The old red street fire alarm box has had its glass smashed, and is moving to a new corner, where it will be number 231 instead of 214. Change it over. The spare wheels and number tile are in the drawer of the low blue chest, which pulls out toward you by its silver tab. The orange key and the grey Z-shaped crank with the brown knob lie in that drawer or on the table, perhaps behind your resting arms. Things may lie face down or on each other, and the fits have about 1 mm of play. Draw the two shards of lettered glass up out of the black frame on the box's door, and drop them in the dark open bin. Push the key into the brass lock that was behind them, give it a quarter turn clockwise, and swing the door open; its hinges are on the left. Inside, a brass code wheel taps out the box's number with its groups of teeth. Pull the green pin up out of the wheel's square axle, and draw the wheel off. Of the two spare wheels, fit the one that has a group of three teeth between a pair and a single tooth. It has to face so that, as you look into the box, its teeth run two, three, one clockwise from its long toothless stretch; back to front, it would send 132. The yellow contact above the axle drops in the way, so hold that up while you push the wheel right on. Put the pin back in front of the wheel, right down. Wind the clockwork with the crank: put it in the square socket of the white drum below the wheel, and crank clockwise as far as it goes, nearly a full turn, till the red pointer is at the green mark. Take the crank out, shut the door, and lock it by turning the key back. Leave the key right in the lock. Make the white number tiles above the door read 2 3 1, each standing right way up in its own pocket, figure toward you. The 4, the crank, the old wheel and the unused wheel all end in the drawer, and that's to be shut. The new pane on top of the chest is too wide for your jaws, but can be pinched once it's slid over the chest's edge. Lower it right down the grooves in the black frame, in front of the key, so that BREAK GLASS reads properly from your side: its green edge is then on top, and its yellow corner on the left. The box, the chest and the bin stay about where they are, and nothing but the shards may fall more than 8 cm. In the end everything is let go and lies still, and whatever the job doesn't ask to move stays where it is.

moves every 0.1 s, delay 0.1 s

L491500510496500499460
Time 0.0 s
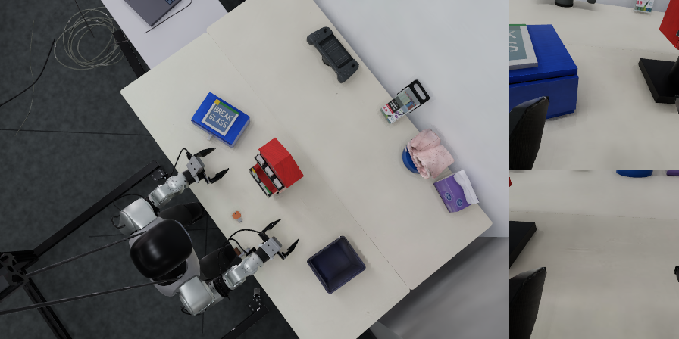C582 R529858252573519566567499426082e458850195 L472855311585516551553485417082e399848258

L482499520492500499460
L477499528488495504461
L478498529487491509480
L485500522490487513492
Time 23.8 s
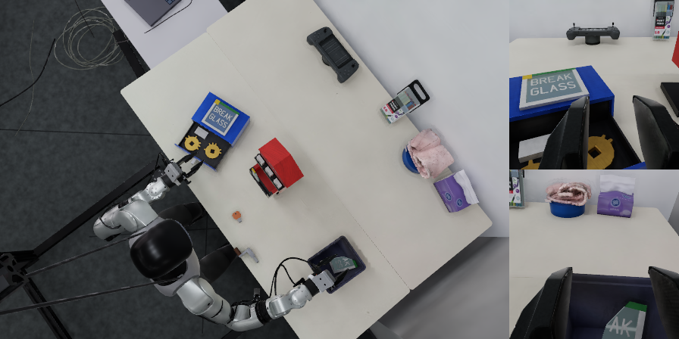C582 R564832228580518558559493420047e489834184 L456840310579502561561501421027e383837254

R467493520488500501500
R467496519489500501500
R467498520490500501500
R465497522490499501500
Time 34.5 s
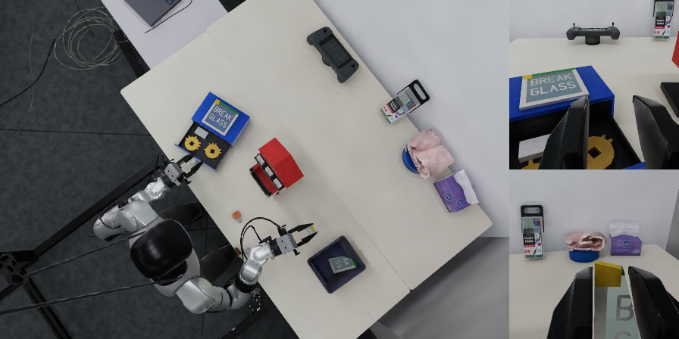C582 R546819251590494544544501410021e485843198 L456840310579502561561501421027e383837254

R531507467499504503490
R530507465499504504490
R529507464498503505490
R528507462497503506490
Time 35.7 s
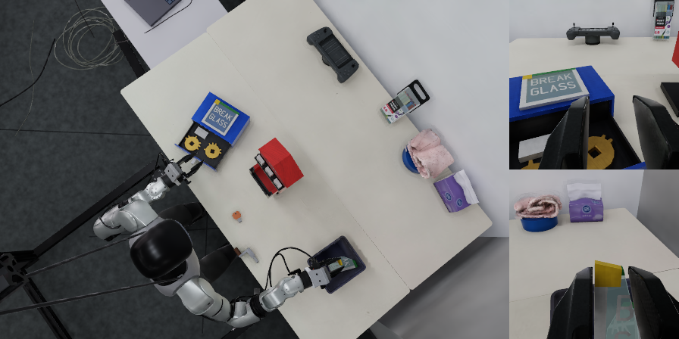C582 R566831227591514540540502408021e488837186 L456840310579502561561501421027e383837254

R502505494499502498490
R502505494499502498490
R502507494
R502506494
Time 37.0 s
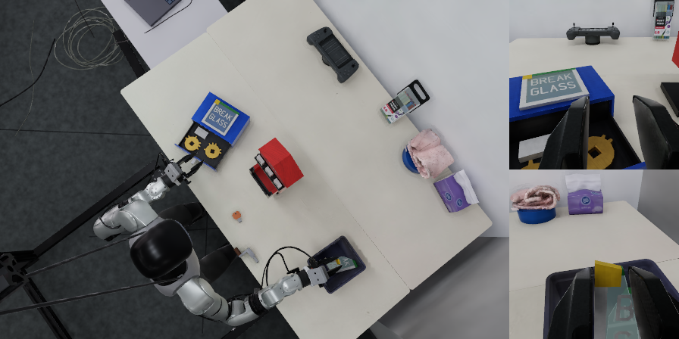C582 R566837226591514539539502408021e485839187 L456840310579502561561501421027e383837254

R502497496
R501498497
hold
hold
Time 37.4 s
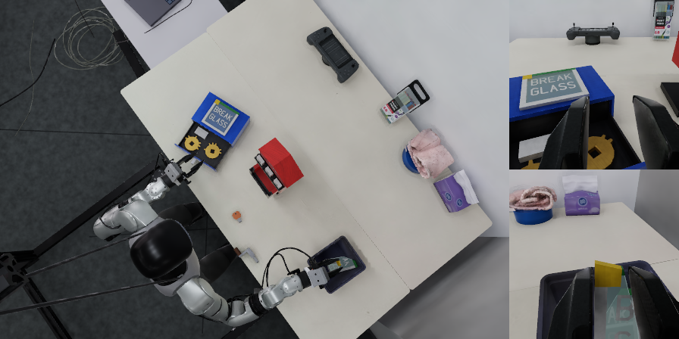C582 R566836225592513538538501408021e485839187 L456840310579502561561501421027e383837254

hold
hold
R500499500500500500515 L500502503505505503529
R500499500500500500515 L500503505511510507529
R500500501500500500511 L500504507514513509515
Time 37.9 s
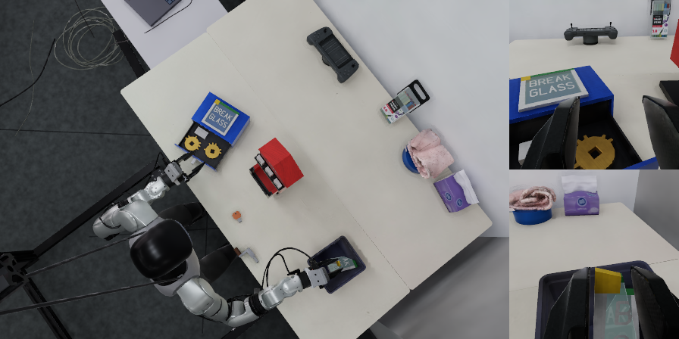C582 R566836225592513538538501408033e485839186 L456841310583502556556507417054e382836256

L499503508515513509500
R500495501 L499503508515513509500
R500489502 L498503508516512509500
R500491501 L498503509515512510500
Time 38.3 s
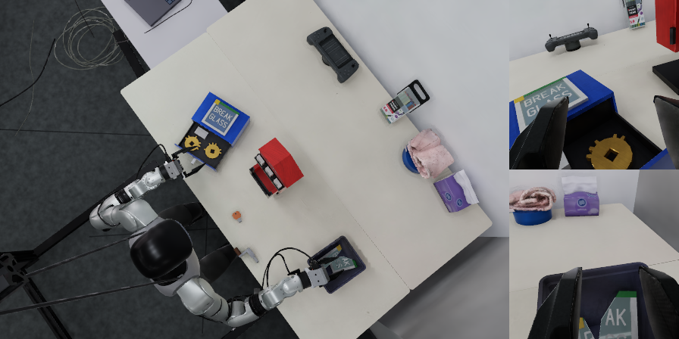C582 R566835225592513538538499408034e486839186 L456843312591503541539527412055e380834263

R499496501 L498503509515512511500
L498503510515512511500
L498503510515512511500
L497504510515512511500
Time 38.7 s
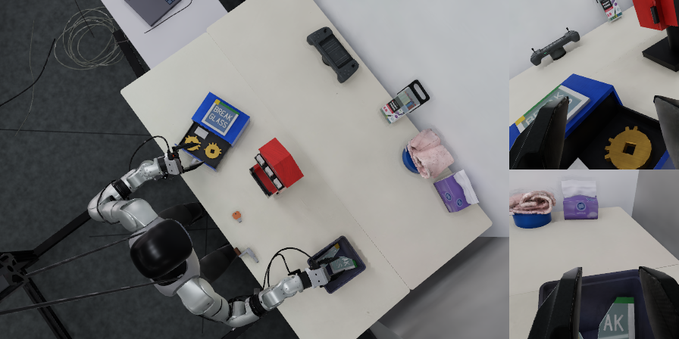C582 R566833225592512538538499408034e486838186 L456844314596510526518546413055e380832270

L497504510514512512500
L497504511514511512500
L497503511514511512500
L497503512514511512500
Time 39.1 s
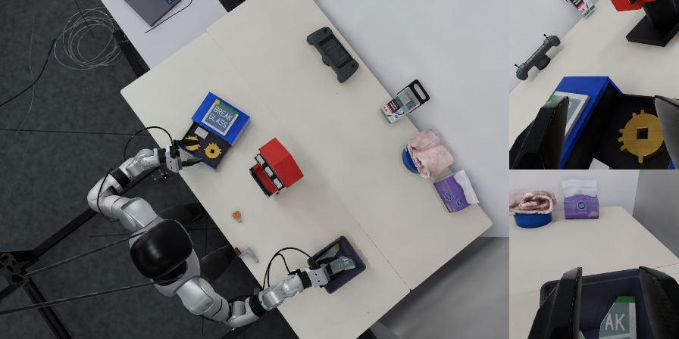C582 R566833225592513538538500408034e486838186 L456846316597522512496561421055e381829278

L497503512513512513500
L497504512513511513500
L496504513513511513500
L496504513513512513500
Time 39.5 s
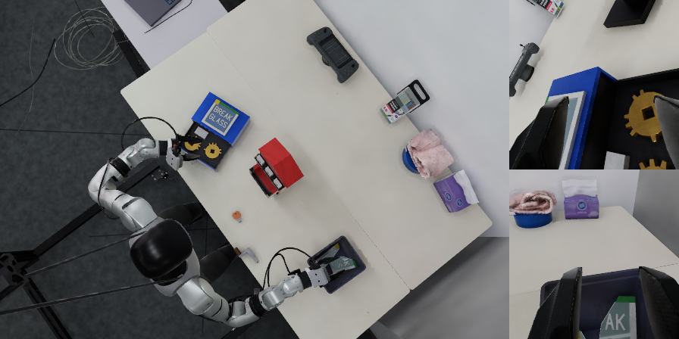C582 R566833225592513538538500408034e486838186 L455849318593537501473570433055e383826285

L497504512512512513500
L497505511511512513500
L496506511511512513500
L496506512512512513500
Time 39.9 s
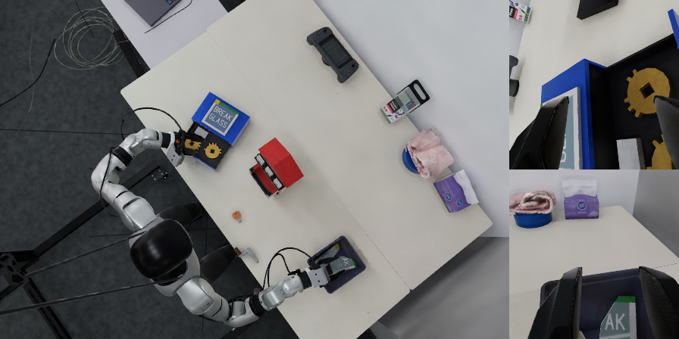C582 R566833225592513538538500408034e486838186 L455851321585552491451571450055e386822292

L496506512512512513500
L497506512512512513500
L496506512511512513500
L496507511511512513500
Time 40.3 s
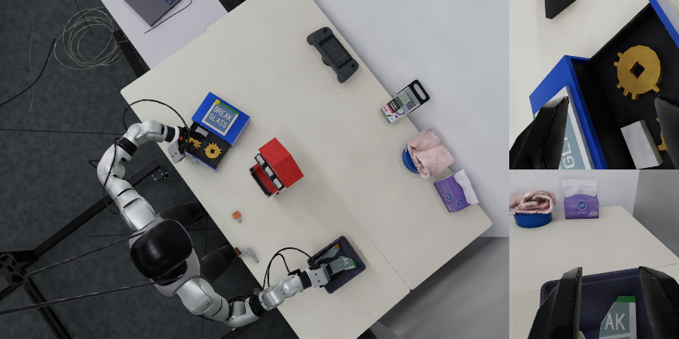C582 R566833225592513538538500408034e486838186 L455853323573567485432568470055e392820298

L495506512511512513500
L495506512511512514500
L495506512511512514500
L495506512511512514500
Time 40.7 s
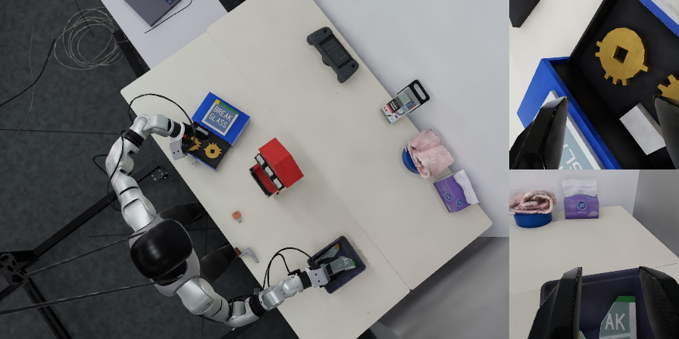C582 R566833225592513538538500408034e486838186 L454856326558579483419558492055e399818302

L495505512511512514500
L495506511510512514500
L495505511510512515500
L495504511510513515500
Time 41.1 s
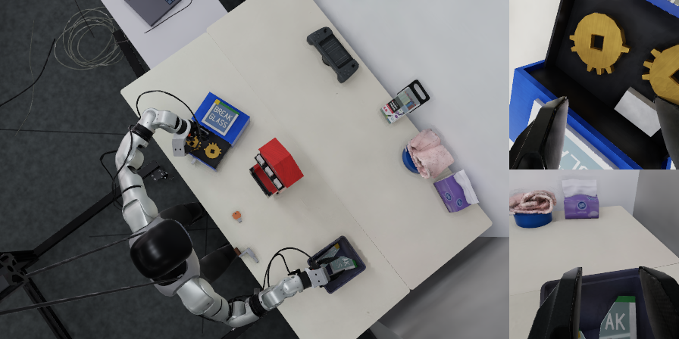C582 R566833225592513538538500408034e486838186 L454858329541590485411543514055e407817306

L495504511510513515500
L494504511509512515500
L494503512509512515500
L495502512508512515500
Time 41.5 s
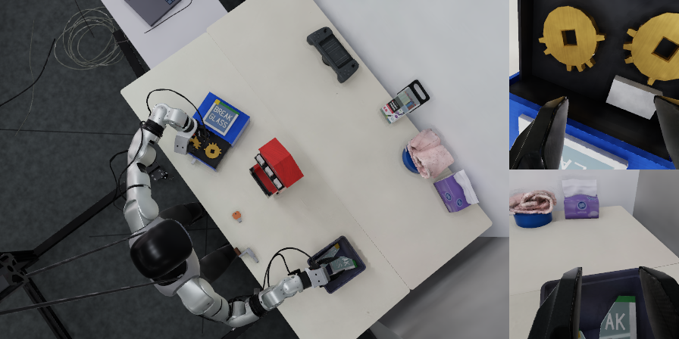C582 R566833225592513538538500408034e486838186 L453860331522597490409524534055e417814308

L494503511508512516500
L492503510508513516500
L492503511508513517500
L492502509505508512500e519481499
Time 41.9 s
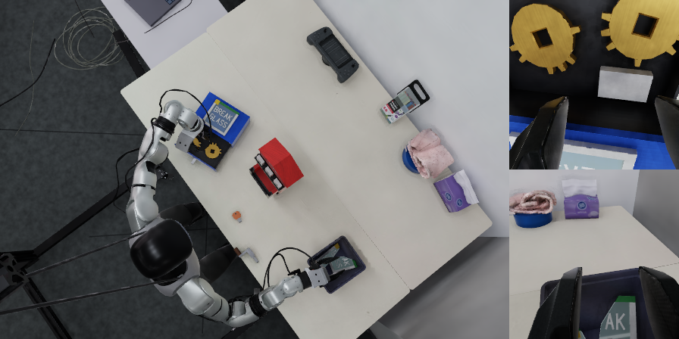C582 R566833225592513538538500408034e486838186 L454861334505600498415505552055e425809309

L491501507503502507500
L494500504
L501496504
L503495503
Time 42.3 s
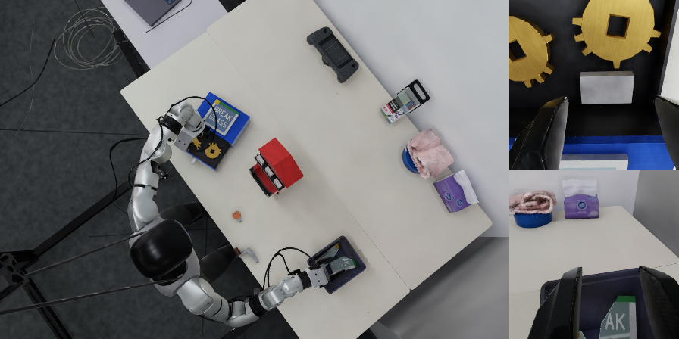C582 R566833225592513538538500408034e486838186 L451862335497600500416498555055e428806309

L503495504
L503496503
L502497502
hold
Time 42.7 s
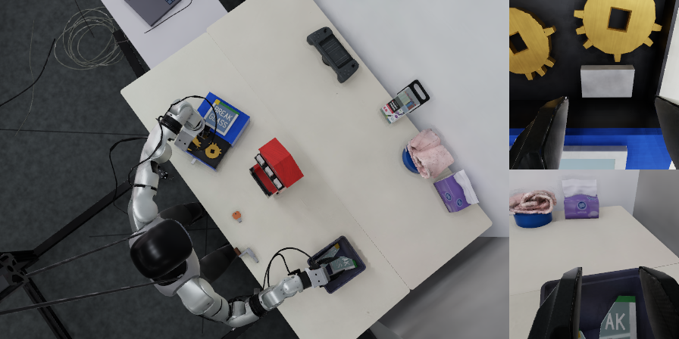C582 R566833225592513538538500408034e486838186 L451861336498600501416498554055e428806309

hold
L500503500
L500507500
L500511499499501500500
L499512499
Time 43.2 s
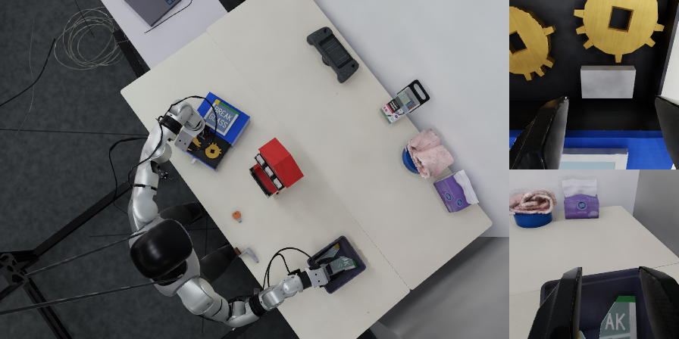C582 R566833225592513538538500408034e486838186 L452863336500600500416500553055e428806308

L498513500
L499512500
L498512500
L498508499
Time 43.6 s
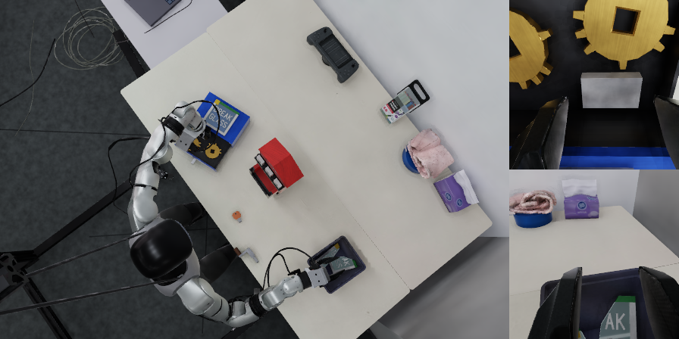C582 R566833225592513538538500408034e486838186 L451866336499600500416499554055e429808308

L499507499
L500508499
L500510499
L498510500
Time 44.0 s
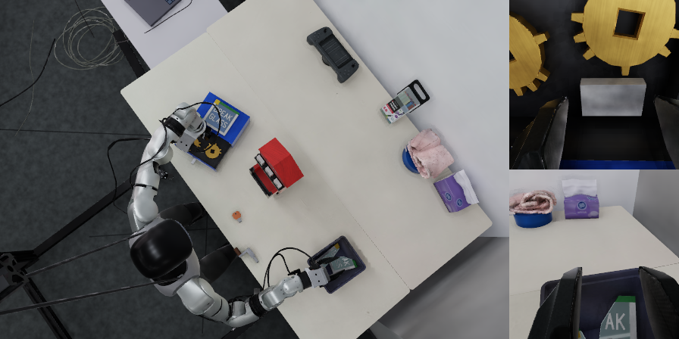C582 R566833225592513538538500408034e486838186 L452868336500600500416500554055e429809308

L498507500
L497504500
L498502499
L498502499
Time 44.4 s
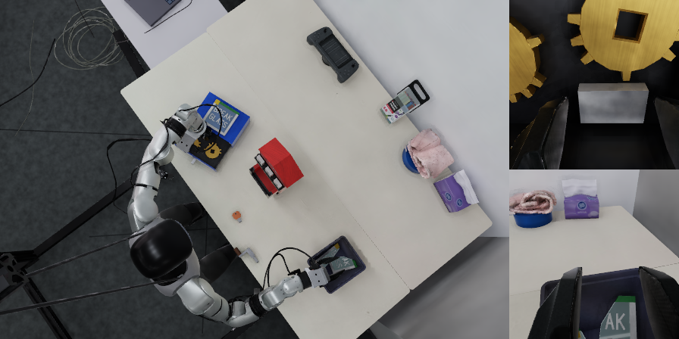C582 R566833225592513538538500408034e486838186 L452870336499600500416499555055e430809308

L499502499
L500501499
hold
hold
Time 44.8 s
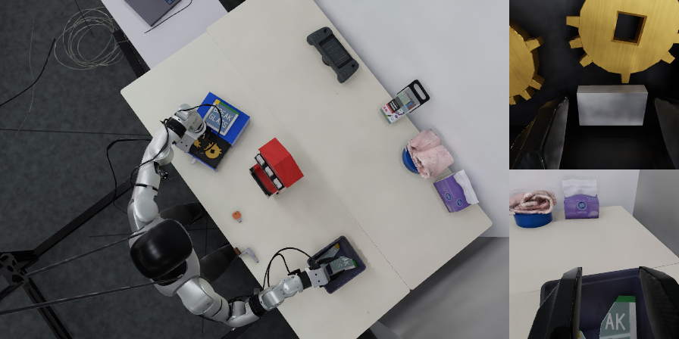C582 R566833225592513538538500408034e486838186 L451870336499600500416499554055e430810308

hold
L499501500500500501475
L499500499500500501475
L499500500500500500486
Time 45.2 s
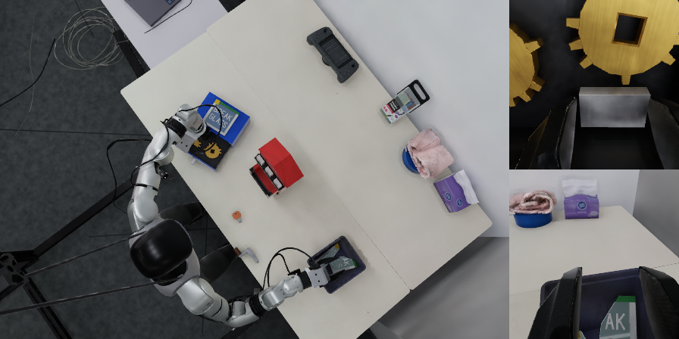C582 R566833225592513538538500408034e486838186 L451870336498600500416499555043e430810308

L500500499500500499488
L500500500500500500488
L501500500500500500488
hold
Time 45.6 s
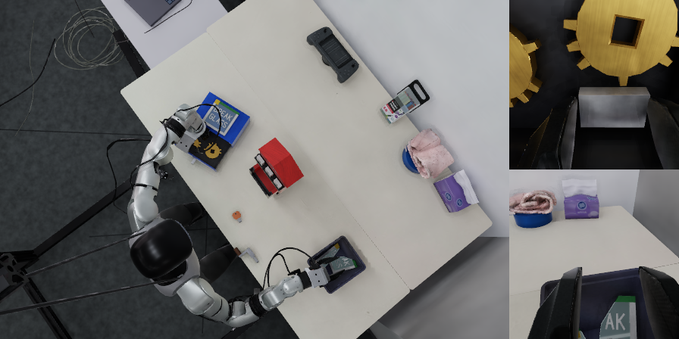C582 R566833225592513538538500408034e486838186 L451870336498600500416499554043e430810308

hold
L500491500
L500483500
L502477499
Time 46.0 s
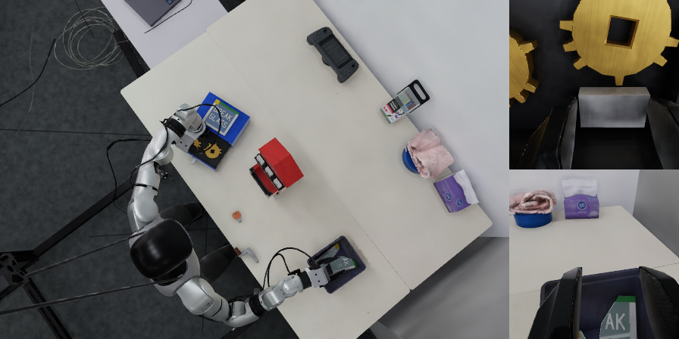C582 R566833225592513538538500408034e486838186 L450869336497600501416497554043e430809308

L504475499
L503475499
L503475498
L500485498
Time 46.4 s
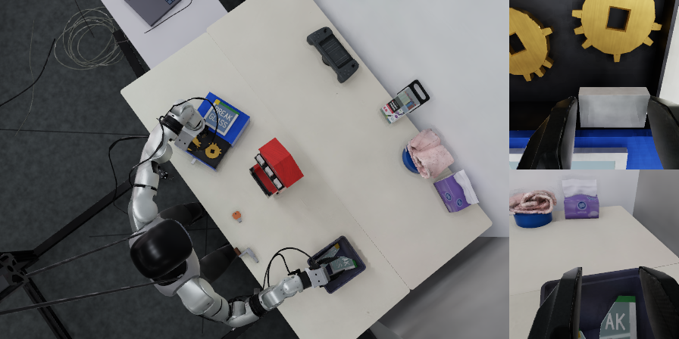C582 R566833225592513538538500408034e486838186 L451860336498600501416498555043e429805308

L499495498
hold
hold
hold
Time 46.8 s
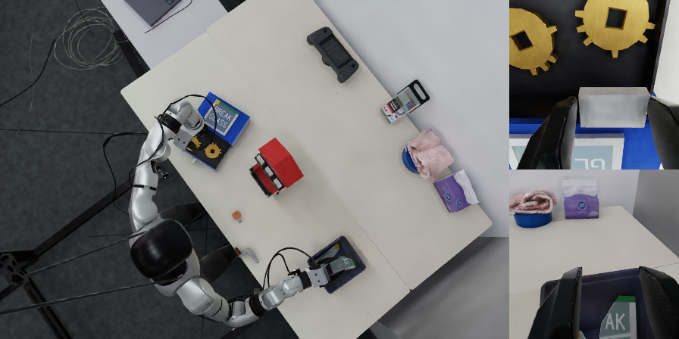C582 R566833225592513538538500408034e486838186 L451858336498600500416498554043e428803309

hold
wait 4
R492497506496500493500 L507500490496499493490
R484494513492500485500 L514501480491497487490
R478490519489500480500 L524499470487497481490
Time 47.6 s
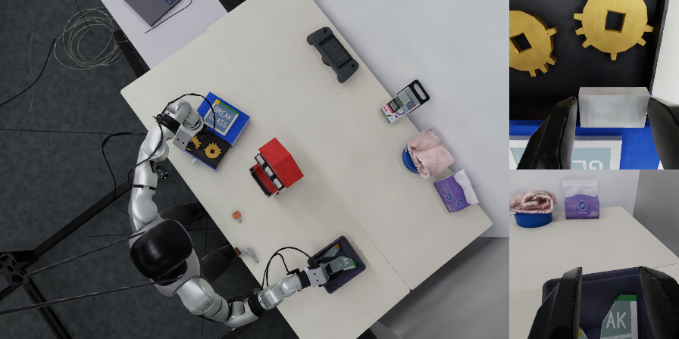C582 R564834227592509538538495408034e485839186 L451859333502600496415503553043e425804309

R477487520488500478500 L529496467486497479490
R476488521488500478500 L525493466484497480490
R475489521488499478500 L522490465484498480490
R474490522488499478500 L521485465483498480490
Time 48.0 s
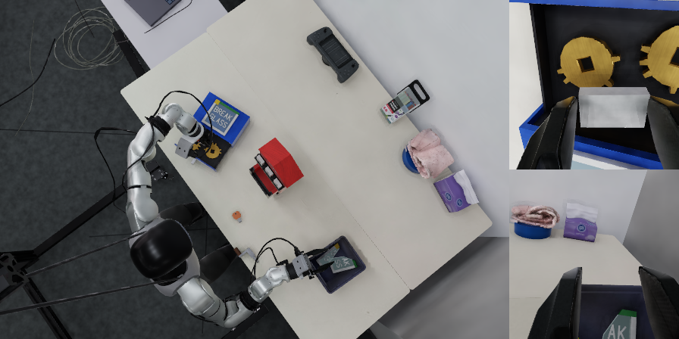C582 R556830233592491537534473410034e481841186 L458858322524595480417530546043e416806309

R473491522488498478500 L519481465482498481490
R472492522488498479500 L518478465481498482490
R471493521488497479500 L515476466481498484490
R470494521488497478500 L514475468480498485490
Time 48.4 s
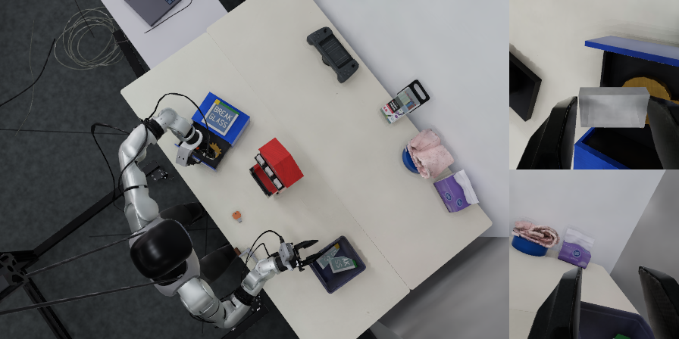C582 R547827240587474541526453416034e479842185 L462853310541583462423554535043e411806308

R470495522489496478500 L514475469479498485490
R470498522489496478500 L513478471479498486490
R469499522489495479500 L512479472479498487490
R467500522490495478500 L512479474479497487490
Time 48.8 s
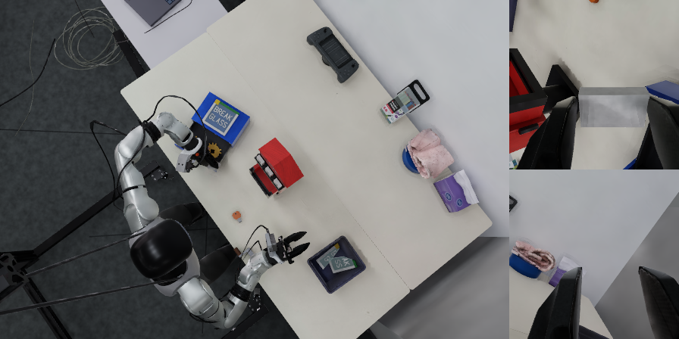C582 R537826247577458549515438423034e478843186 L466847300553564445432571519043e408806308

R467500522490494478500 L512479475478497487490
R466502522491493478500 L510479475478497488490
R465502522492492478500 L509477475478496489490
R464504521493492478500 L505475474478496490490
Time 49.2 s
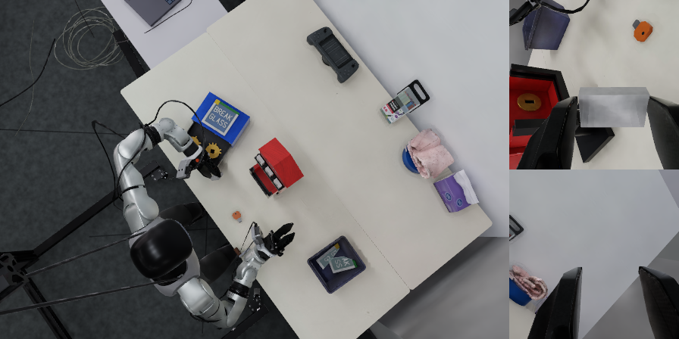C582 R526825254560445558502429430034e479843187 L469842290561542433441581497043e406808307

R464505521493491478500e500503507 L503474474478495491490
R463506521493490479500 L501473473478495492490
R463506521494489480500 L500473473478494492490
R465506520494487480500 L501480483486496494490
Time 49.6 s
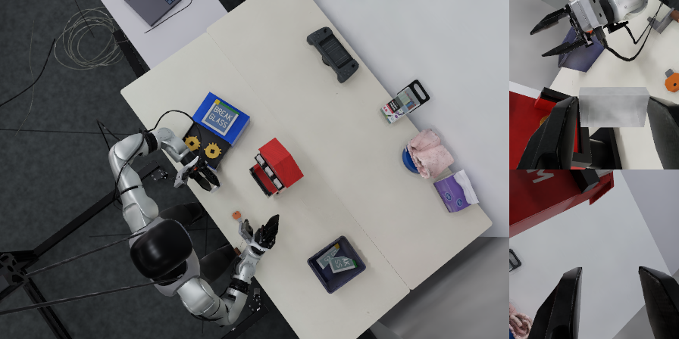C582 R514826260538437568490425435034e480843189 L468835281568518429449581472043e403808306

R466507519494486481500 L502488493494498496490
R467508516493486482500 L502494500
R469508515493486482500 L501496501
R471507513493486482500 L501497500
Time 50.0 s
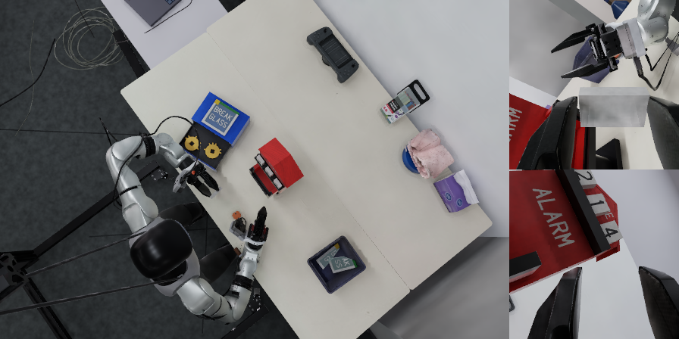C582 R503827266511436576483424437034e484842191 L469833279569513429451581467043e401808305

R473507512493486483500 L501497500
R475508510493486483500 L501498501
R477507509493486483500
R479507507492486482500
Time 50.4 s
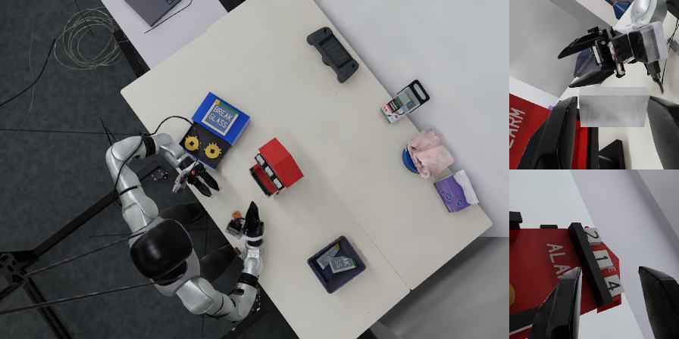C582 R494828270484442580477424439034e488839193 L469832279569512429452581467043e401808305

R480507506492487482500
R481507505493487482500
R482507505493488482500
R484507504493488482500
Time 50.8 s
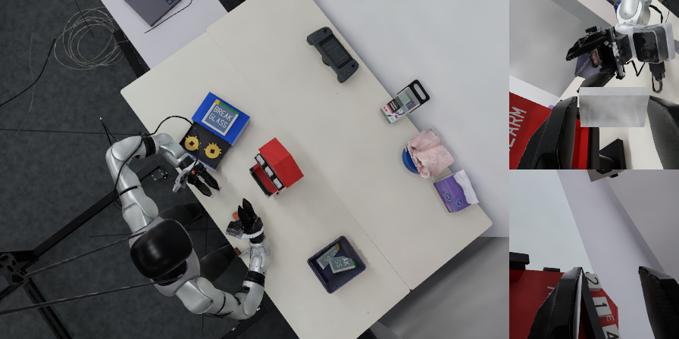C582 R487829272459455579470425441034e494835195 L469832279570512429452581467043e401808305

R485507503493488481500
R485507502494489481500
R486507502494489481500
R486505502494489481500
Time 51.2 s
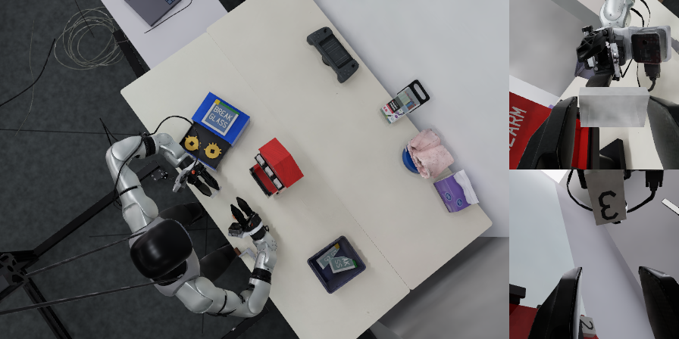C582 R481832273438473574461429441034e498830197 L469832279570512429452581467043e401808305

R487505502494490481500
R492504501496494488500
R493504501497495489500
R494503501497494488500
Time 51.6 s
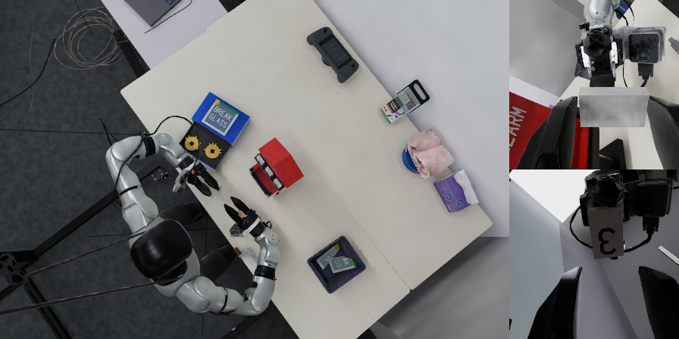C582 R477833273428488568455434440034e501826200 L469832279570512429452581467043e401808305

R494502501497494487500
R494503501497494487500
R494503501497494487500
R494502502498494486500
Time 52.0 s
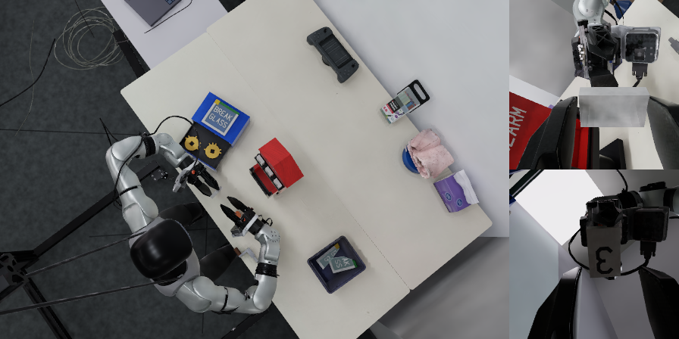C582 R474834273421503561450439438034e503823202 L469832279570512429452581467043e401808305

R497502501498496491500e507485505
R500501501499499495500e505488503
R502499501
R502497502
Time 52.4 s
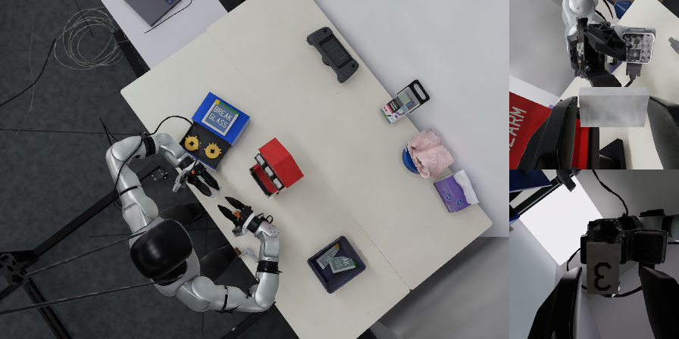C582 R473835273419511557448442437034e505820203 L469832279570512429452581467043e401808305

R503496503
R503496503
R503497503
R502498502
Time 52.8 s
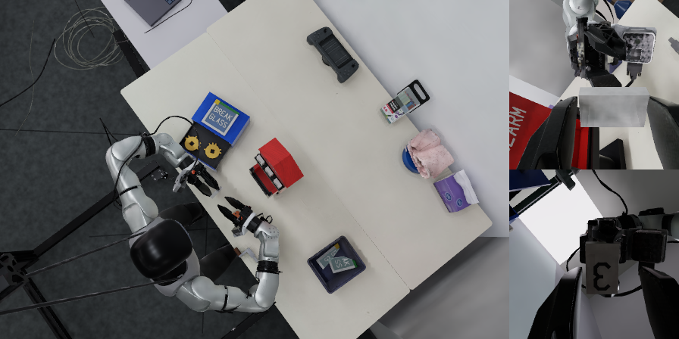C582 R473835273419511558448442437034e505819203 L469832279570512429452581467043e401808305

R502499501
hold
hold
hold
